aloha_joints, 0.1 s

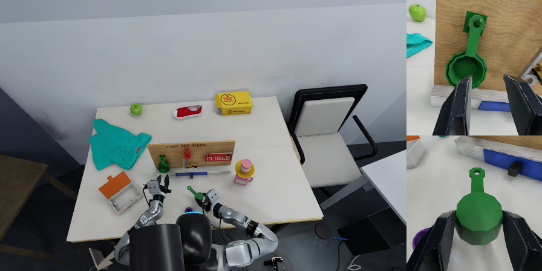R joints -27 -52 41 -31 64 20 -13, 277 -20 72, 62 69 -36, 66 -71 -23, 42. L joints -22 55 -17 -33 -73 12 44, 355 148 165, 98 -14 -15, -9 -96 27, 30. Camera -82 -23 1177, 55 -2 -84, -5 -100 -1
[-0.379, 0.961, -0.305, -0.584, -1.279, 0.205, 0.762, 0.38, -0.468, -0.901, 0.720, -0.536, 1.118, 0.344, -0.225, 0.53]

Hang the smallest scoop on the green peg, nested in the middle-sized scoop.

[-0.242, 0.933, -0.267, -0.624, -1.241, 0.070, 0.624, 0.39, -0.506, -0.899, 0.674, -0.432, 1.247, 0.319, -0.006, 0.40]
